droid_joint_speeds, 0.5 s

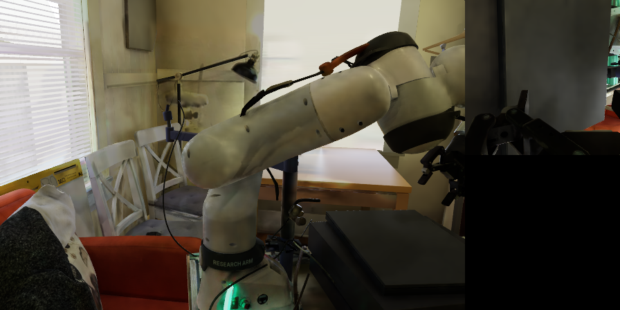R joints -31 -64 -107 -73 -44 60 -50, 526 93 188, -63 -16 -76, -77 6 63, 88. Camera -92 -683 493, 14 96 -23, 99 -14 0

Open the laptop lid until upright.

[-0.01, -0.10, -0.01, 0.15, 0.05, -0.08, -0.07, 0.00]
